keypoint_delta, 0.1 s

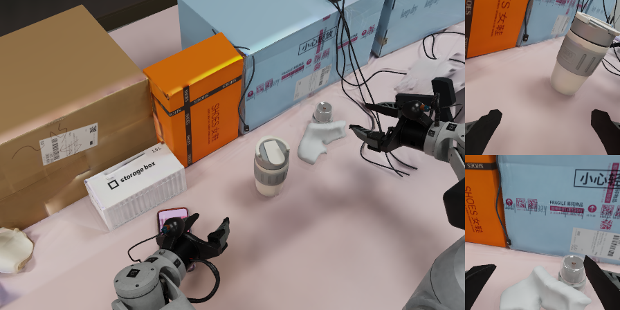R 297 862 792, -75 28 60, 62 0 78, 82. L -48 952 574, 45 34 83, 88 -33 -34, 81. Camera 1037, 0 79 62, 100 0 0

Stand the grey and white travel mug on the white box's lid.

L551509536509510487500480510
